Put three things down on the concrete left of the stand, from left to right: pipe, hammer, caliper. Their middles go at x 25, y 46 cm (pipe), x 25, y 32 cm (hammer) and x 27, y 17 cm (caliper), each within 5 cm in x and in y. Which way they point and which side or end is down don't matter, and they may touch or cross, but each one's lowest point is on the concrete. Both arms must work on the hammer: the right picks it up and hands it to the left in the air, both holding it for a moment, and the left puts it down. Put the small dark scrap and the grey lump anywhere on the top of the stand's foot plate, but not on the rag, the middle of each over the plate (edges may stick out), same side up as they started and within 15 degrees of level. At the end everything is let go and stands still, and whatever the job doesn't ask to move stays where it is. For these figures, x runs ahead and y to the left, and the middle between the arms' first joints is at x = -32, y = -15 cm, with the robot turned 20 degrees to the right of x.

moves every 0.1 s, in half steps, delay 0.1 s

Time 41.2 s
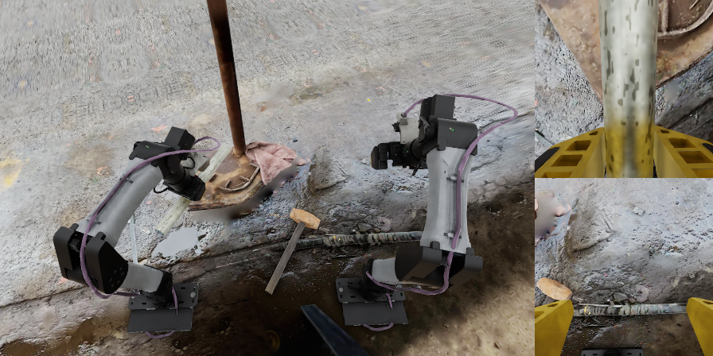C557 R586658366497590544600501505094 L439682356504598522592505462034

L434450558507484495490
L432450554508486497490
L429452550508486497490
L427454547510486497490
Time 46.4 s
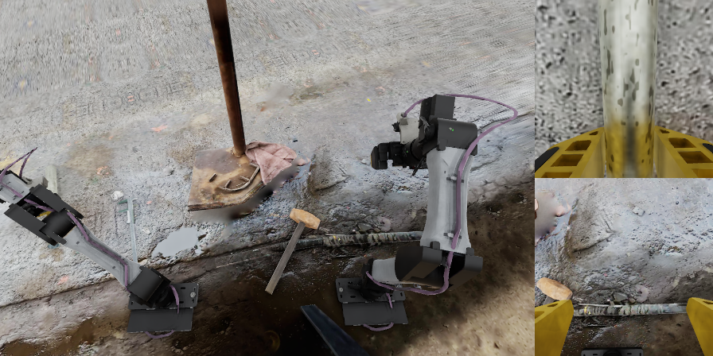C557 R586658366497590544600501505094 L307723359486597520588504547034

L485518508
L487514506
L486512504
L486514504
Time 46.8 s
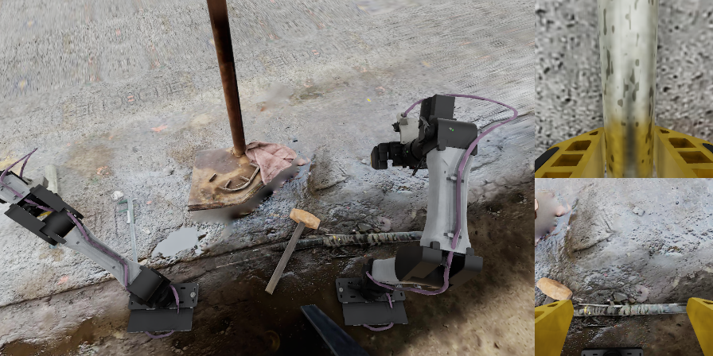C557 R586658366497590544600501505094 L307724359486597521588503546034

L486514504
L486512504
L486514504
L491512505
L494512505
L494512505
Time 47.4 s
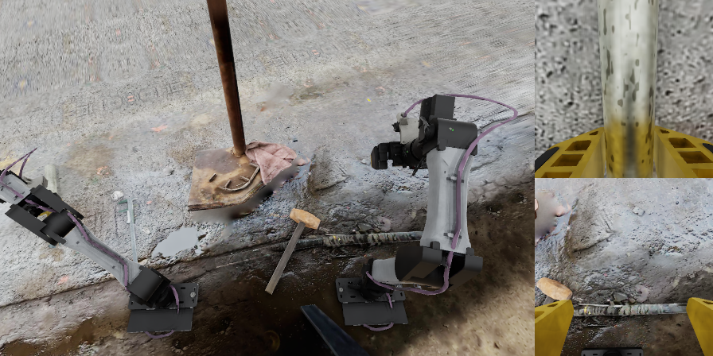C557 R586658366497590544600501505094 L306724360486597521588503546034

L494512505
L496510504
L496508502
L496508502502500502526
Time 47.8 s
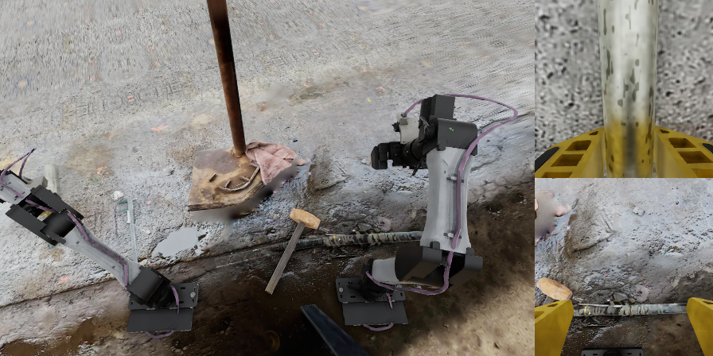C557 R586658366497590544600501505094 L306724360486597521589503546034

L496508502502500502526
L496508502502500502524
L508502497
L511498495
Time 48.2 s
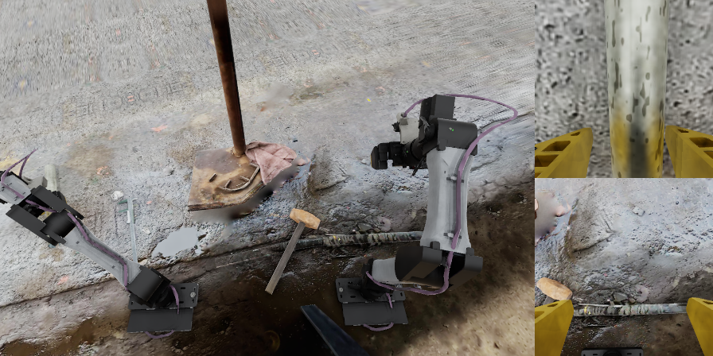C557 R586658366497590544600501505094 L304725361483596522588505546059

L513498492
L515488486
L518478480
L525462469
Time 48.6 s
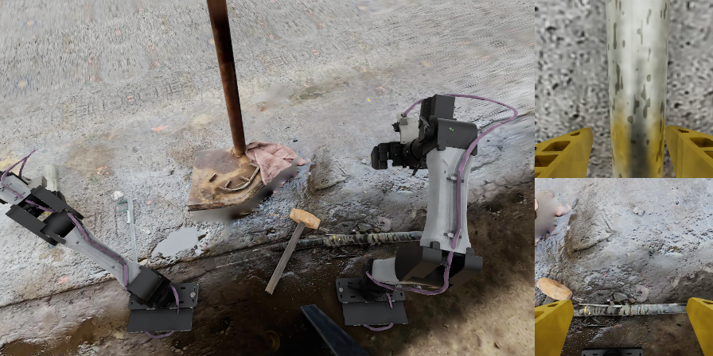C557 R586658366497590544600501505094 L304726361483596523588505546059

L529444458497500494500
L536422446495500494500
L536400442
L538388445
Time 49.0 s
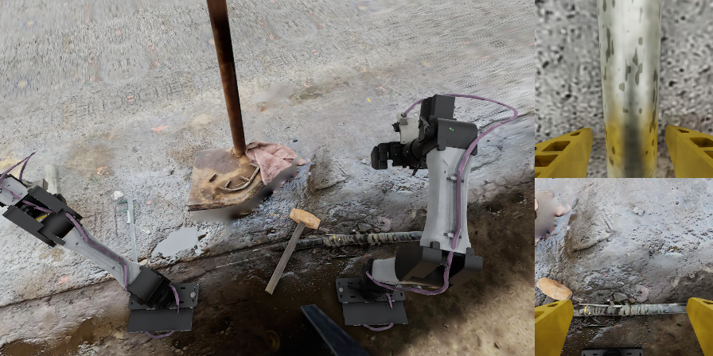C557 R586658366497590544600501505094 L307724357487597521589502546059

L543386451
L555404455500502504500
L566424458
L576444461498504500500
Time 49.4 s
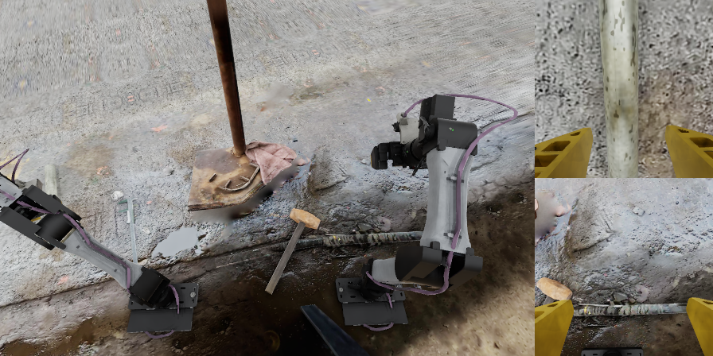C557 R586658366497590544600501505094 L314714350487597521589502546059

L577452465498504502500
L577454471498504504500
L577454473499504508500
L580454475499504508500
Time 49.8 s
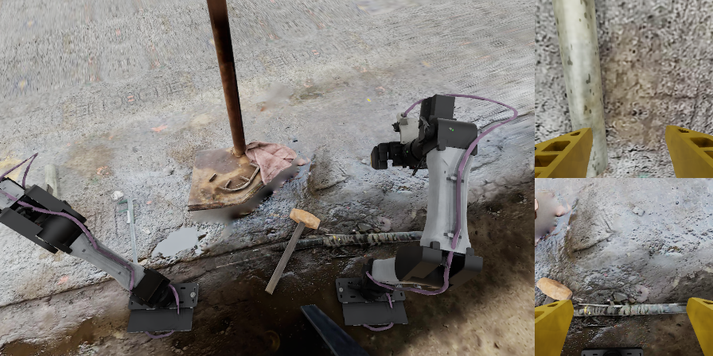C557 R586658366497590544600501505094 L326713344492598518590499545059

L582456477497504510500
L580460479497504510494
L580466479495502509494
L580470481495500507492
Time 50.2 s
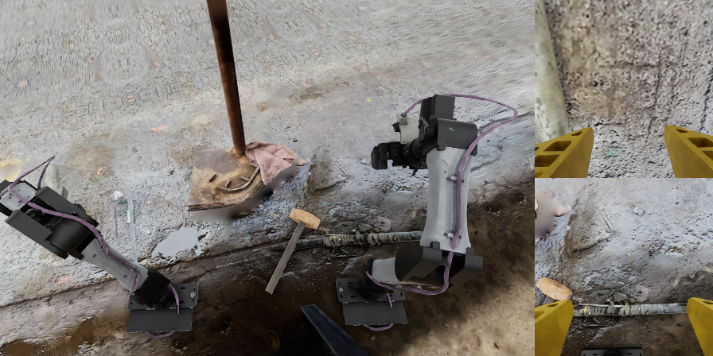C557 R586658366497590544600501505094 L341711340493598517591500541056

L583474484495500507495
L585478486495498507493
L587480488495498507495
L585482488495496507493
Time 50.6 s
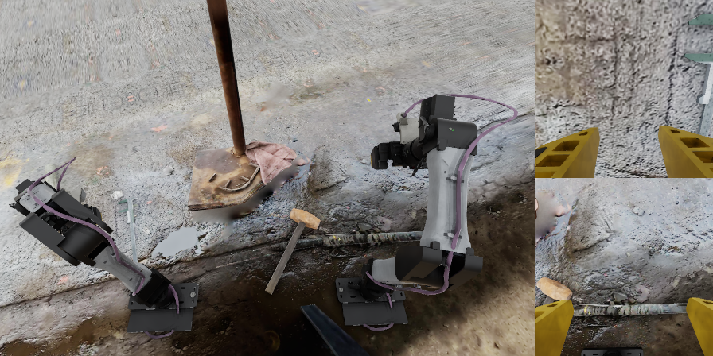C557 R586658366497590544600501505094 L355711339494599515593500538047

L585484488494496505495
L581484487494496505493
L573486486494494505495
L557486485496492504500
